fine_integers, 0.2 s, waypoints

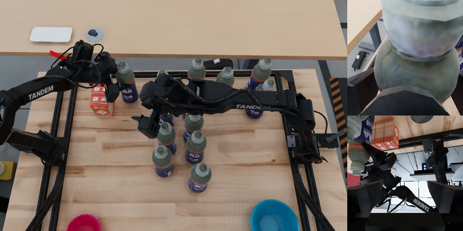R 77 111 293, 25 79 -55, -95 31 0, 79. L 259 187 164, 25 -79 -55, -95 -30 0, 64. Camera -293 4 1018, 42 1 -91, -1 -100 -1
7742,11119,29280,-13253,18185,7097,7906,25865,18703,16427,19088,-13976,10223,6400

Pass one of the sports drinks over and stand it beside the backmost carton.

7742,11118,29283,-13248,18180,7103,7954,28184,20494,16412,18940,-13871,10385,2322
